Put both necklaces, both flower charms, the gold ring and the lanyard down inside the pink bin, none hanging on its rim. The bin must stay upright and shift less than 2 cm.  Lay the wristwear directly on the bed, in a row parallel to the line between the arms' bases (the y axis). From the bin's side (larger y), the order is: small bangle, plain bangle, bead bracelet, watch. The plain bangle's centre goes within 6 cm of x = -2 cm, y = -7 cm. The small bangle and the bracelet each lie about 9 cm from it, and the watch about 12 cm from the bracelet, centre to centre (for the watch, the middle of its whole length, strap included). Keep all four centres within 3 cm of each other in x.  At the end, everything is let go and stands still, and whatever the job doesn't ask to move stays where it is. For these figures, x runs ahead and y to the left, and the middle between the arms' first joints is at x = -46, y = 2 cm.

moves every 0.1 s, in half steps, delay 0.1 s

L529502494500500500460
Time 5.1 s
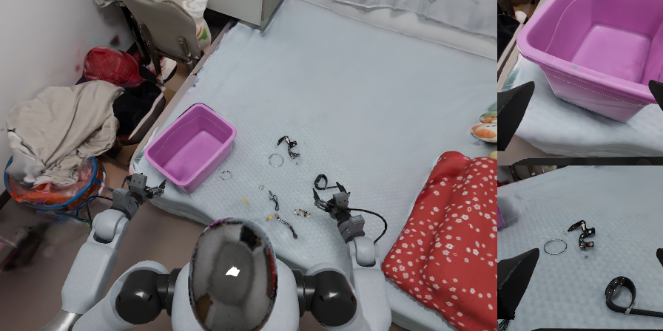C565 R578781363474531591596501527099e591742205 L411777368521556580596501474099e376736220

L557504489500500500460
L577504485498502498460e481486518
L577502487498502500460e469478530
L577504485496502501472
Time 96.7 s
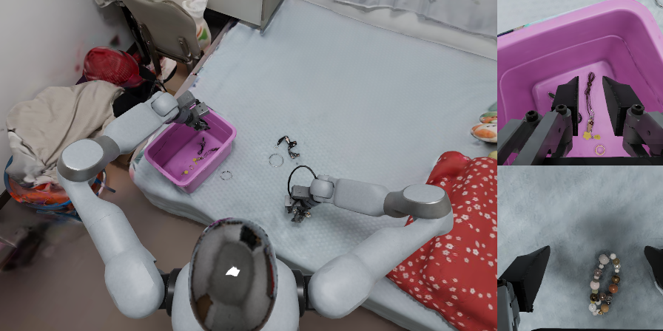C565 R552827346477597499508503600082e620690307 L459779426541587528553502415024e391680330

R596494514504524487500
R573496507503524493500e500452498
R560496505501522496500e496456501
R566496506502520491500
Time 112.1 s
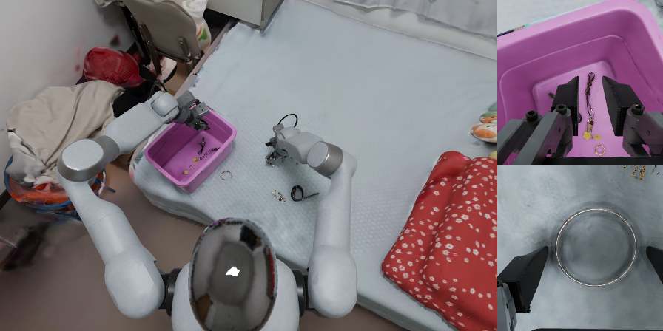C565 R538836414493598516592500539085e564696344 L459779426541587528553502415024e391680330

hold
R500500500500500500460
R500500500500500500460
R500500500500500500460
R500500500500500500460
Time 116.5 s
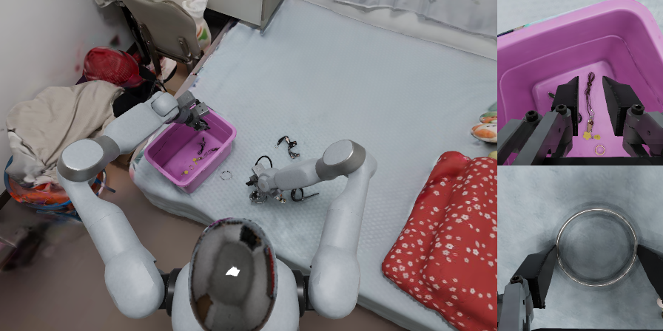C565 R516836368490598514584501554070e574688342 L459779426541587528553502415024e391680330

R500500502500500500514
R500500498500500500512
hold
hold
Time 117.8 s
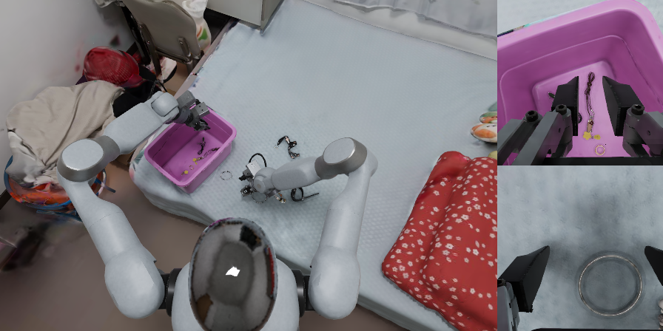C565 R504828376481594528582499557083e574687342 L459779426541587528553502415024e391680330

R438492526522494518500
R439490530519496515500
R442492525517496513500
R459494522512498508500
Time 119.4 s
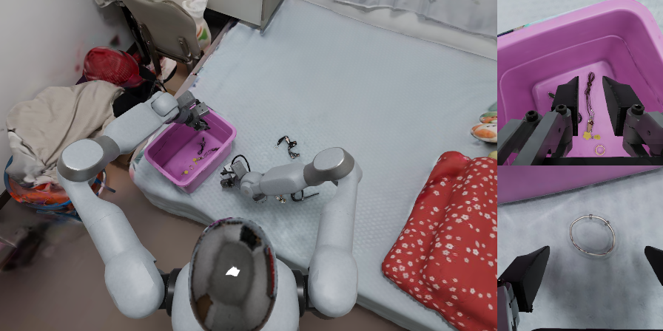C565 R480827389465582546579500561083e570702342 L459779426541587528553502415024e391680330

Re509512496
hold
R503500504
R505500503
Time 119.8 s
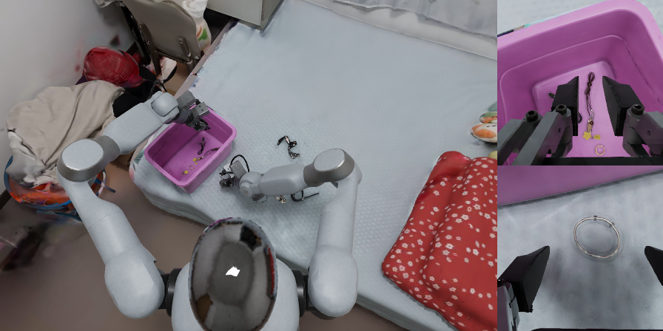C565 R479827389465582545579500561083e570703342 L459779426541587528553502415024e391680330

hold
hold
hold
hold
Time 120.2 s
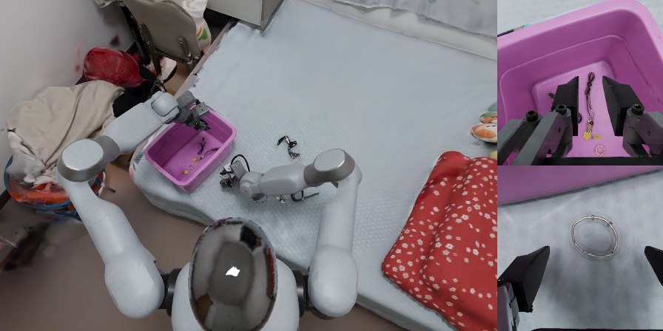C565 R480827389465582545579500561083e570704341 L459779426541587528553502415024e391680330

R493514507500498502485
R490524514500498502485
R490526514500500500489
R492522510
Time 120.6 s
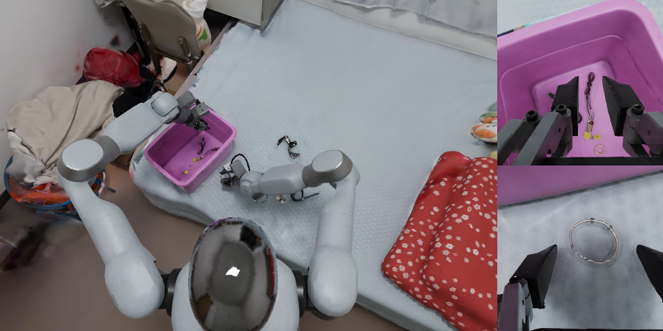C565 R479830391464582545579501561070e569706341 L459779426541587528553502415024e391680330

R495514505e503526493
R494512503e507528493
R495512505
R493512507
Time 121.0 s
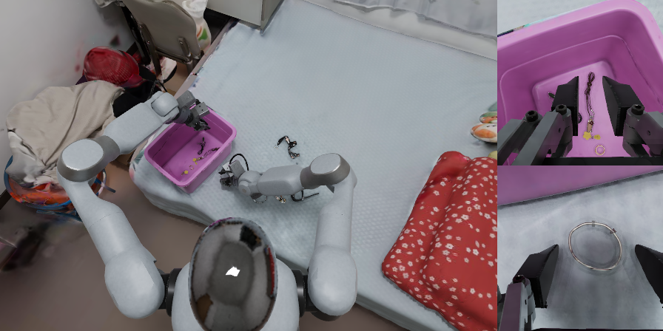C565 R478833393464582545579500561068e568710341 L459779426541587528553502415024e391680330

R491512504
R491512504
R494510503e503522493
R496504501e507520493
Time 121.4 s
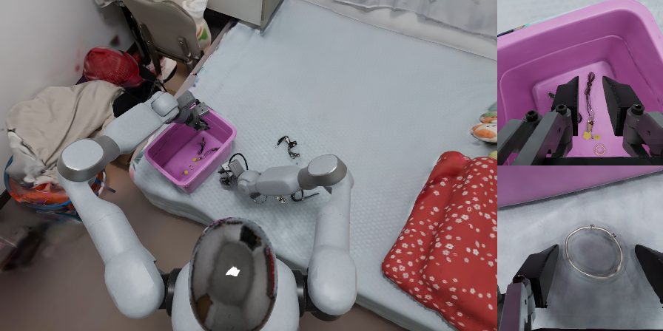C565 R477835394464582545579500562068e567712340 L459779426541587528553502415024e391680330

hold
hold
hold
hold
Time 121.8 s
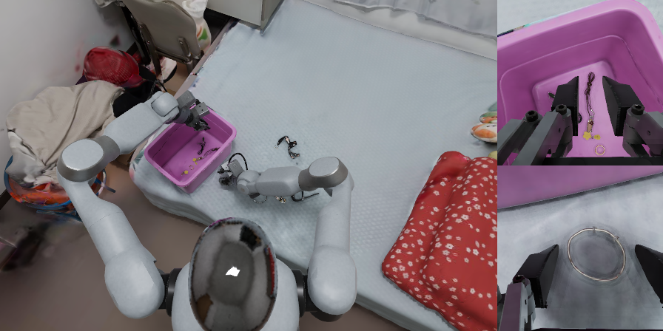C565 R476835394464582545579501562068e568714340 L459779426541587528553502415024e391680330

R500502498500500500460
R500502498500500500460
R500500500500500500460
R500500500500500500460
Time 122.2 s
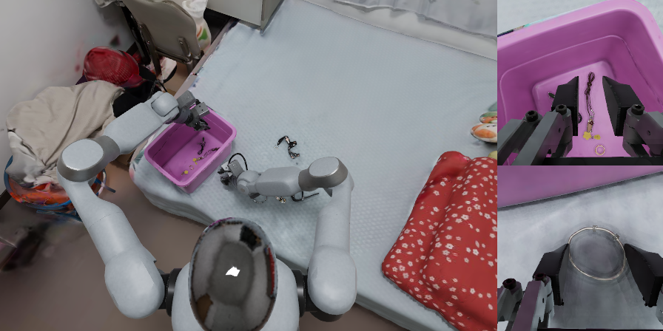C565 R476835394464582545579500562050e568714340 L459779426541587528553502415024e391680330

R500500500500500500460
R500500500500500500460
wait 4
R504482491
R511466484500502500490
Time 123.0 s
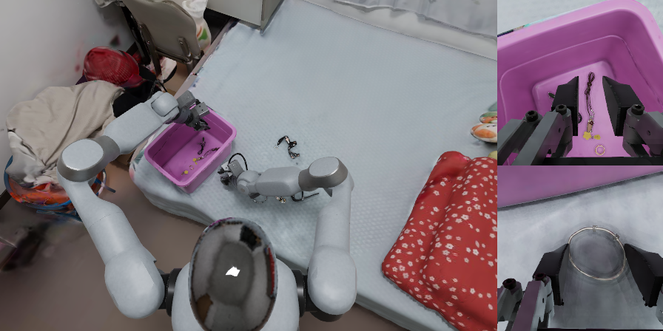C565 R477835394464582545579500561050e569714339 L459779426541587528553502415024e391680330

R522462465500504500490
R526470446500504500490
R530484433498504502490
R532492431498506502490e547504481
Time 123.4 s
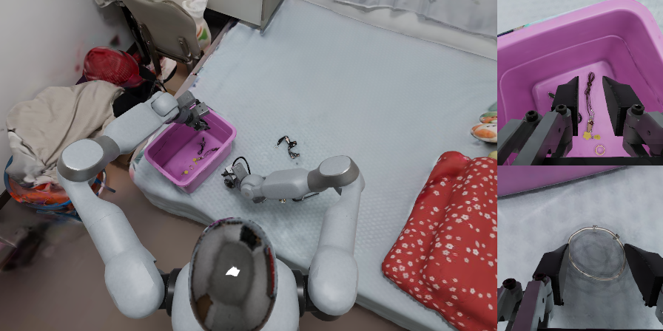C565 R482829387467582547581500558050e576710338 L459779426541587528553502415024e391680330

R534500434e543508480
R523504439498504500490
R518504454
R512512465
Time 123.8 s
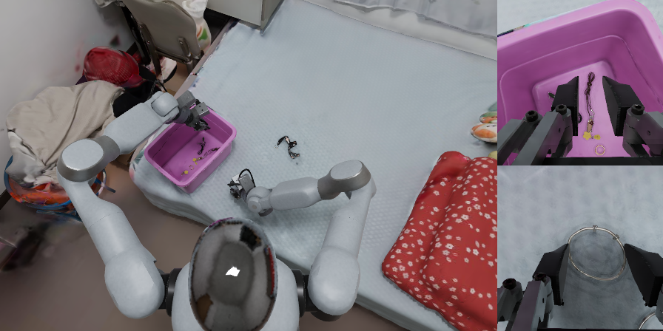C565 R489829376469582548584499555050e583711335 L459779426541587528553502415024e391680330

R512518475
R510520480
R507514484500502502490
R506512487
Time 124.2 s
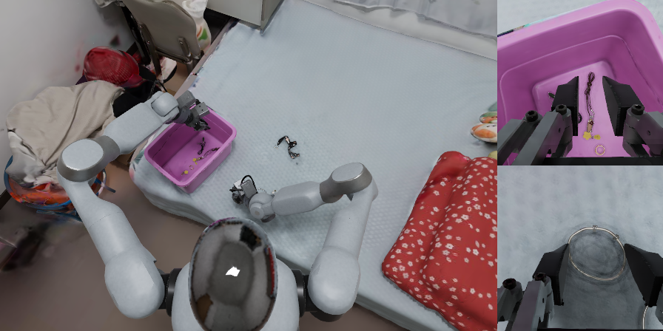C565 R491832372469582549584500555050e585713334 L459779426541587528553502415024e391680330

R506512487
R504510487
R506510489
R504510489
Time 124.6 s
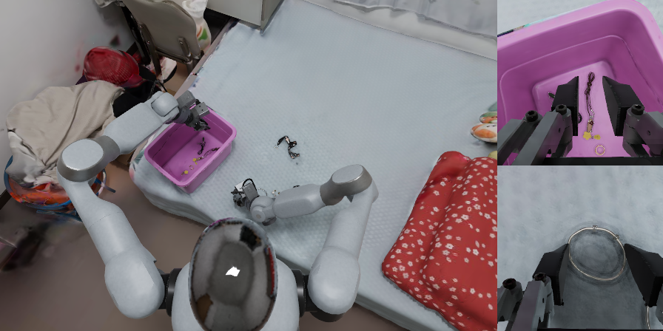C565 R492834370468581549584500554050e585714333 L459779426541587528553502415024e391680330

R503506493
hold
hold
hold
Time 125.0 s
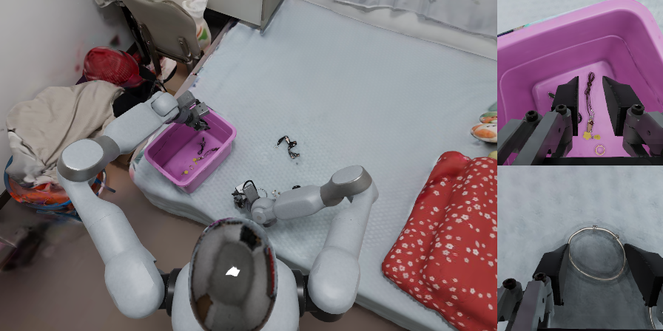C565 R493835369469581549584500554050e585715333 L459779426541587528553502415024e391680330

R500500498498500500514
R500500498498500500514
R498500500500500500512
hold
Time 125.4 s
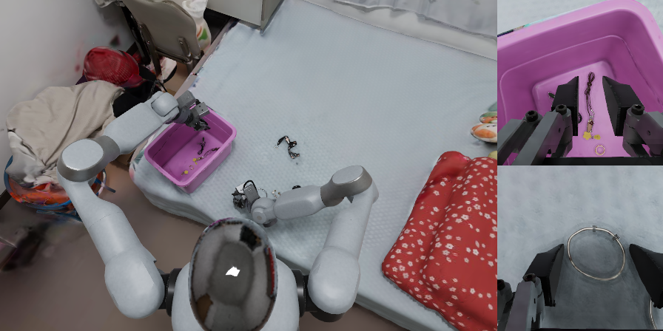C565 R493835369468582548584501554061e586715333 L459779426541587528553502415024e391680330

hold
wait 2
R508484509
R518468519
R533464536500500498500
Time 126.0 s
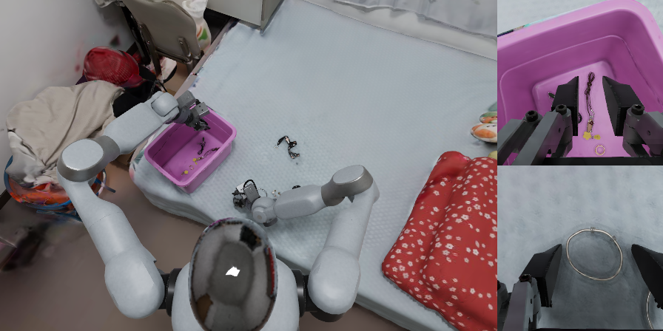C565 R494833370469582548584500554063e587713333 L459779426541587528553502415024e391680330

R541468545
R549476552499502496500
R553482553499504494500
R553484555499504496500
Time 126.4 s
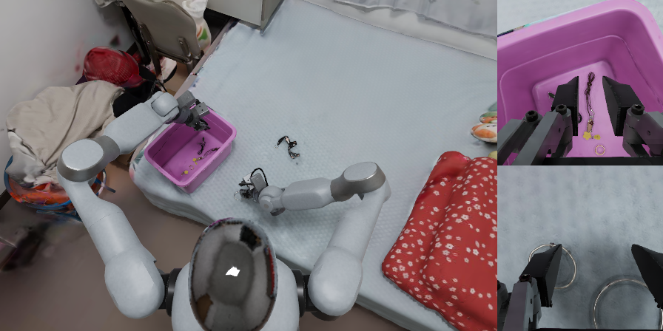C565 R502828378471583547584499554063e592706332 L459779426541587528553502415024e391680330

R554484557497504496500
R556488557497504494500
R554486559499504494500
R554488557499504492500
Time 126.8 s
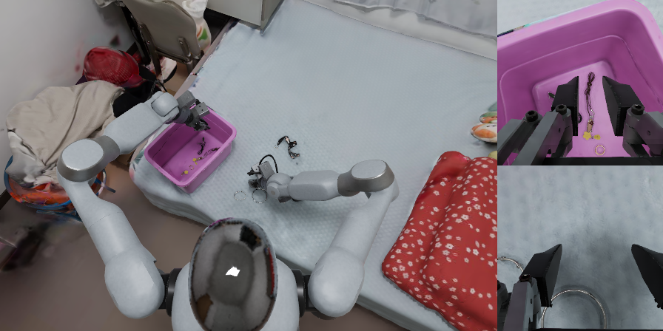C565 R512825388474585546585498552063e595701331 L459779426541587528553502415024e391680330

R554490559499504492500
R552492559497504494500
R554494559497506494500
R556494561499506494500
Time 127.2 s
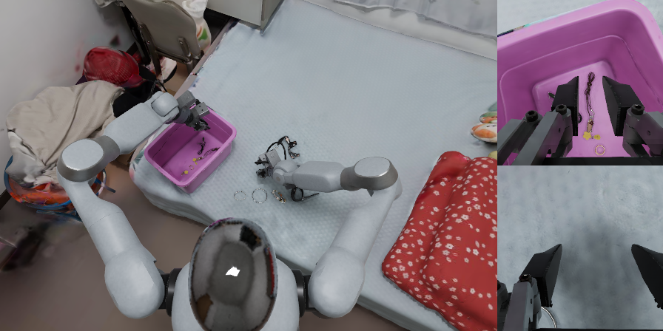C565 R522823399479587545586495550063e595697331 L459779426541587528553502415024e391680330

R552494557499504494500
R552494557497504493500
R552494557497504493500
R552494559499504494500
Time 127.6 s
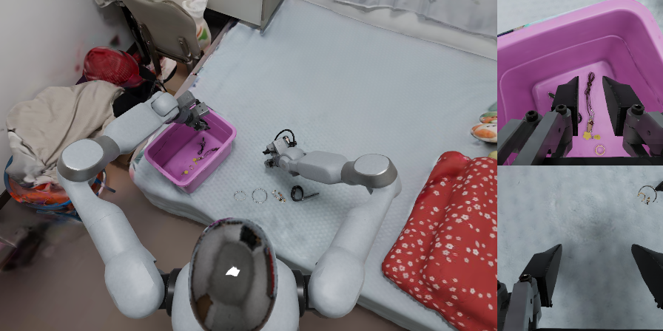C565 R532823410484589543587493548063e594696332 L459779426541587528553502415024e391680330

R554496557
R556496557499502496500
R556496559499504494500
R551496555
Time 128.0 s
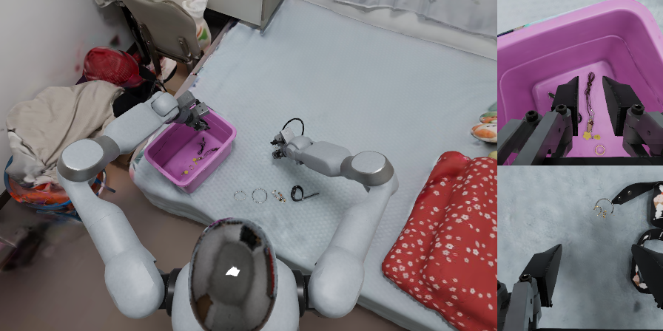C565 R542822421487590542588491547063e592695334 L459779426541587528553502415024e391680330

R542498547
R539502533e480494512
R522502518e482490512
R518500519
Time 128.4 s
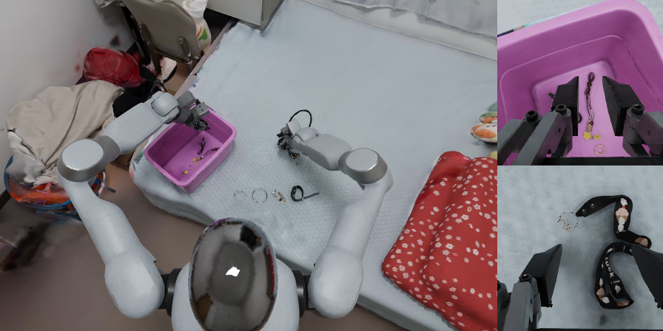C565 R549822429488590542588490546063e588695335 L459779426541587528553502415024e391680330

R516502519
R518504519
R517506513
R512506512
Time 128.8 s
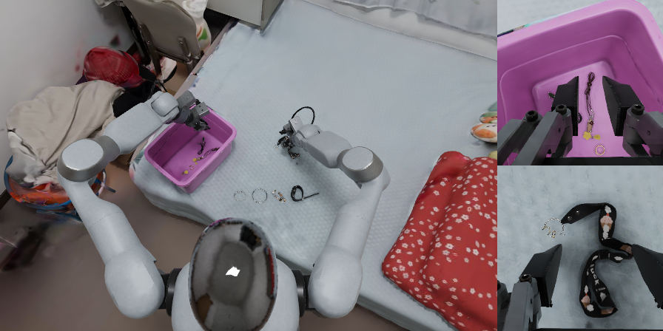C565 R551822433488590542588490546063e586696337 L459779426541587528553502415024e391680330

R512506510
R512506510e483498507
R512506510e481498510
R510502510
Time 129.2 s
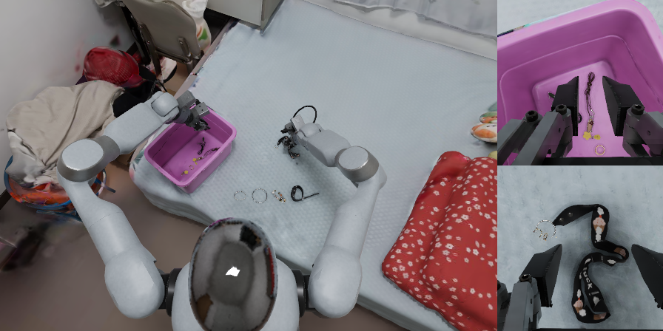C565 R553823435488590542588490546063e584696337 L459779426541587528553502415024e391680330

R507498507
hold
hold
hold
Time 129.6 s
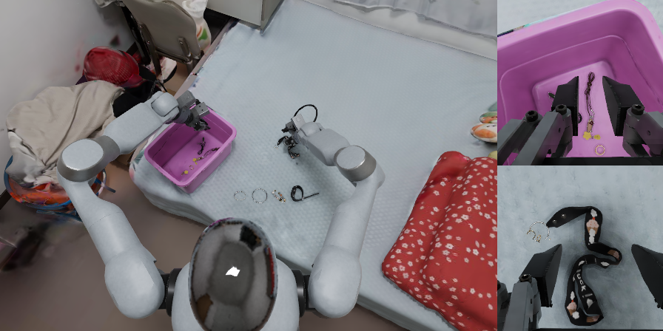C565 R554823436489590542588489546063e583697338 L459779426541587528553502415024e391680330

R498514502500500500477
R497528507500500500477
R496536509498500500484
R500532512
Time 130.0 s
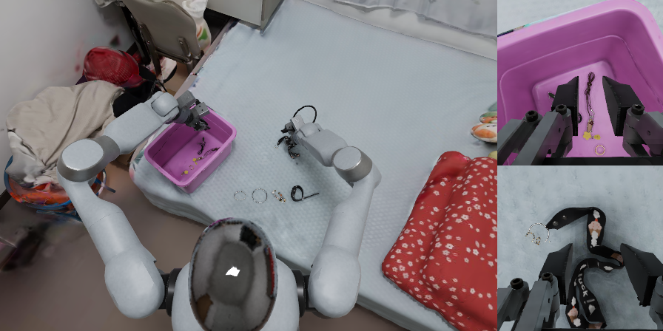C565 R553826437488590542588490546042e581699339 L459779426541587528553502415024e391680330

R505524513
R504520511
R501518508
R501516506
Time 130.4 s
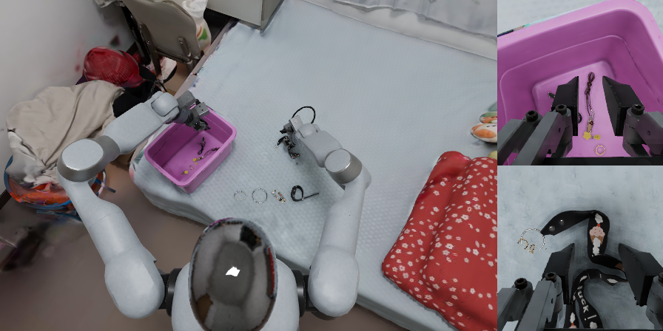C565 R553831439488590542588490546040e576705339 L459779426541587528553502415024e391680330

R501514506
R501514506
R501514506
R503510504
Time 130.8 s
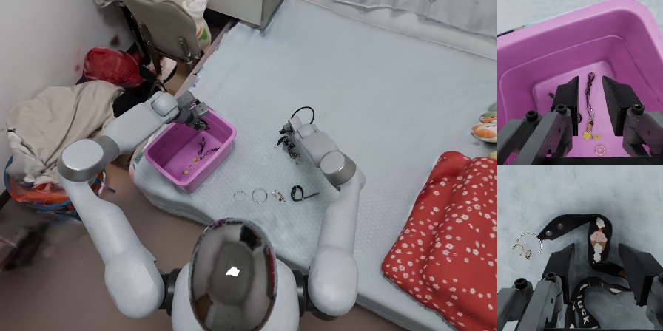C565 R553833440488590542588490546040e574708339 L459779426541587528553502415024e391680330

R502504502
hold
hold
hold
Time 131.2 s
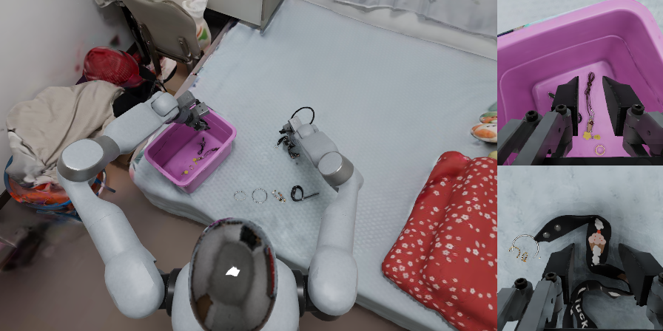C565 R553834441488590542588490546040e573710339 L459779426541587528553502415024e391680330

R500502498500500500460
R500502498500500500460
R500500500500500500473
R500500500500500500484
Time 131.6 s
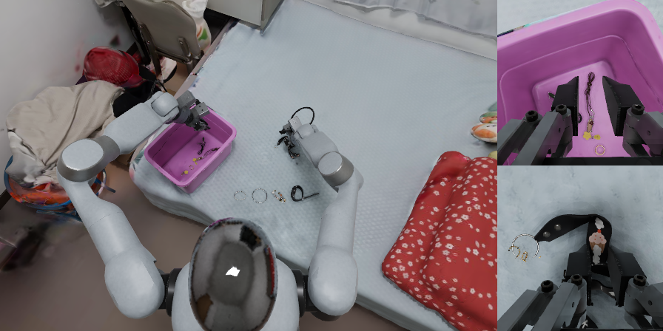C565 R553834441488590542588490546016e573709339 L459779426541587528553502415024e391680330

R500500500500500500484
R500500500500500500485
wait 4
R491484494
R481468487
R459464477500504502490
R443468468500508502490
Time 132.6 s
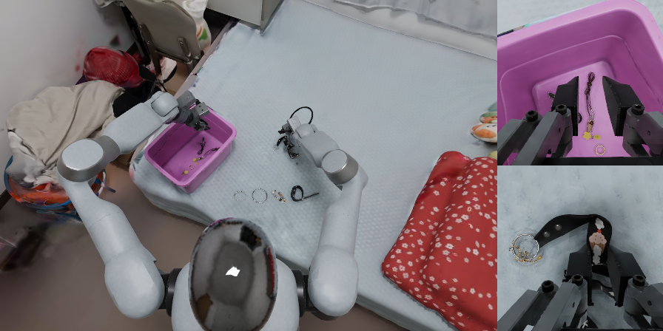C565 R551831439490590542589489545016e575705340 L459779426541587528553502415024e391680330

R431480456498510502490
R429484457498512502490
R431488456498514502490
R431490458498516502490
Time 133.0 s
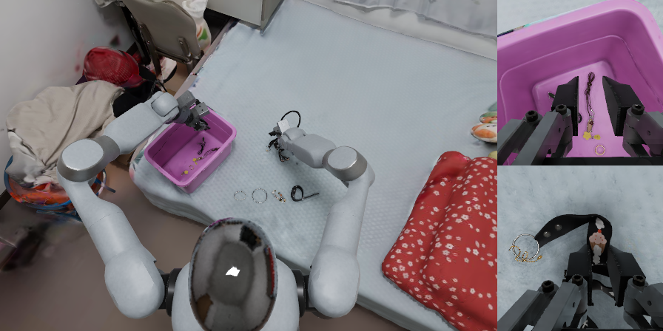C565 R540827432494590543593489536016e578700340 L459779426541587528553502415024e391680330

R431492458500516502490
R427492461500516502490
R427498457498514502490e473502509
R429504459500514502490
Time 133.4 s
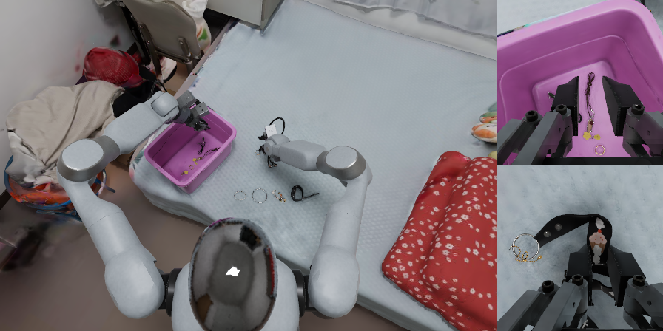C565 R527826424499590543597490523016e576700340 L459779426541587528553502415024e391680330

R433506458500514500490
R433508456498514500490
R433508458500512502490
R440510465500508502490e478532500
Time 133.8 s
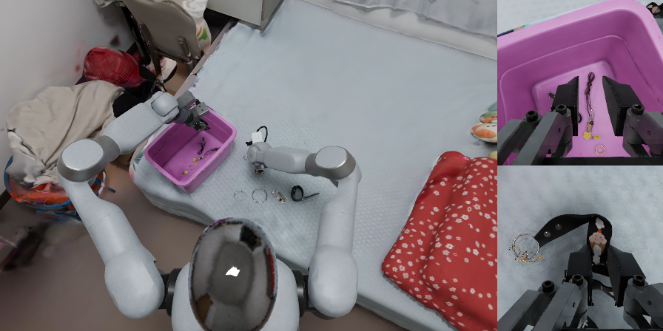C565 R515827415504590544599489513016e569702342 L459779426541587528553502415024e391680330

R463508475e489528496
R468510480500504500490
R472510483
R468512480
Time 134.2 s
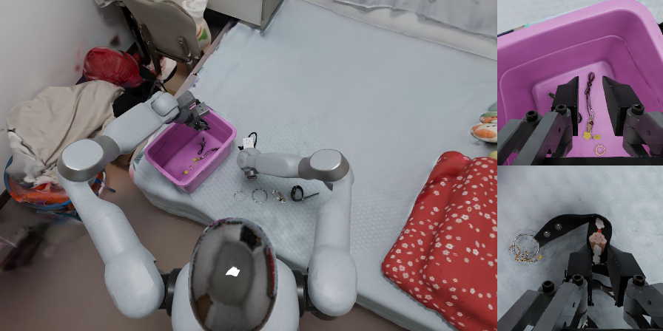C565 R507829410506590544599489509016e566707342 L459779426541587528553502415024e391680330

R477508488
R482508491e501524494
R489504496e507524493
R495508495
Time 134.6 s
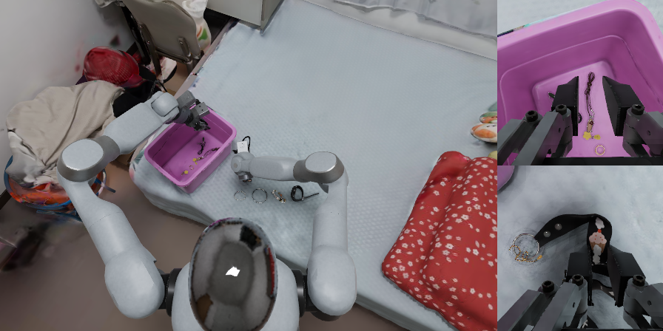C565 R502831408506590544599489510016e563711342 L459779426541587528553502415024e391680330

R500508500
R498512498
R493512497
R493512497e503522493
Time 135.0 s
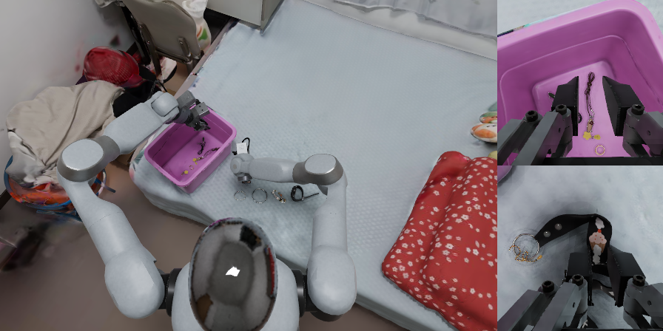C565 R502833407506590543599489509016e563713341 L459779426541587528553502415024e391680330

R496506499e505518493
hold
R504500501
R504500501
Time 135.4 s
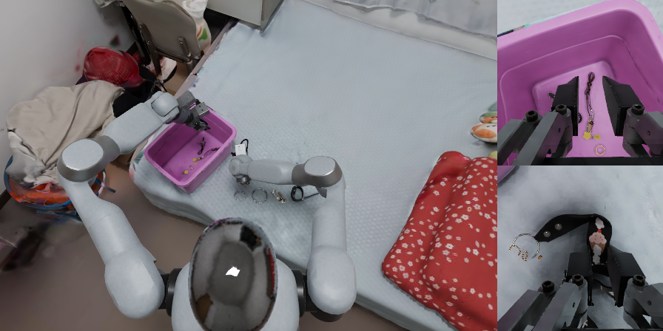C565 R500834406505590544599490509016e563716340 L459779426541587528553502415024e391680330

R504500501
hold
hold
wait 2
R500500500500500500514 L524500485500498500516
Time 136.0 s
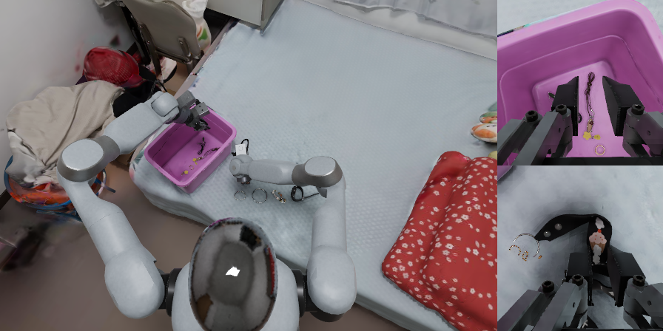C565 R501834406506590544599489509016e563716340 L459779426541587528553502415024e391680330

R500500500500500500514 L549500468498496500516
R510482500500500502511 L565498455496488501512
R518466501 L563496457498480502500
R537456503500496502500 L561498456498480502500e513480506
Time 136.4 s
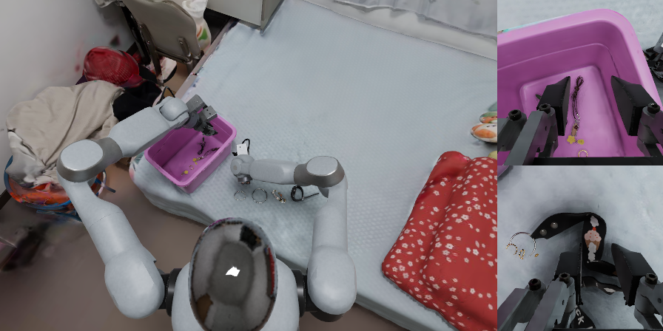C565 R503832406506590543599490509028e566714340 L468779421538587531561502420039e392680330

R547456499499494504500e569474487 L553504457496480501500e520476510
R551462499498494502500e566478483 L539502468496484503500
R546468497499494504500 L544504465494476503500
R544468496501492506500 L556504463494468503500e539488521
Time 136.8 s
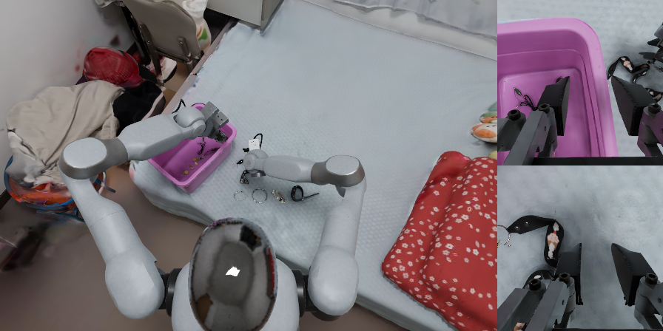C565 R513825407503590543599491512028e579709337 L477779415531589535573501432040e395677332

R561470499501492506500 L568516452494468503500e557484530
R560474495499492504500 L558520461495466505500
R560476497499492504500 L545538467493464505500
R558476497499492504500 L541552472494464503500
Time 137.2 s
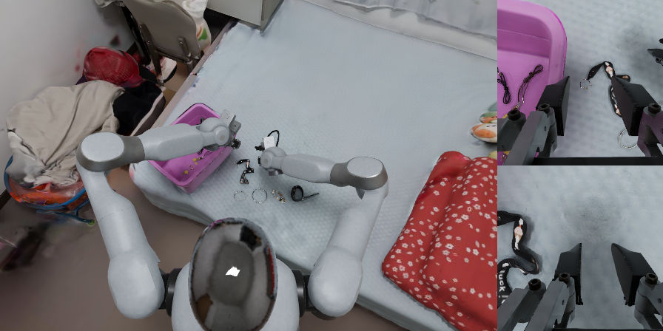C565 R526819407498590543598495517028e592703332 L489783407519591538589501454040e405677337

R565476498499494504500 L531562480494464501500
R565476498501494504500 L524566487494466501500
R567478498 L519568494494466501500
R564478496498496502500 L517568493494468499500
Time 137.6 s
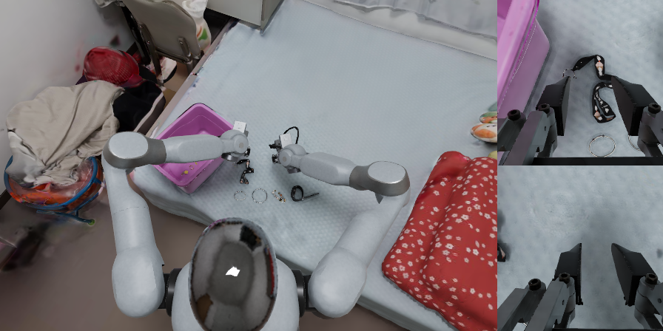C565 R539814407493590542598497521028e602697326 L495795403508593537598501479040e416686343

R549480499e525466481 L513568495494472499500e527588505
R537484501e512468490 L514568497496476501500e522598500
R514492499 L509546496496484499500
R508496499 L510538498498494498500
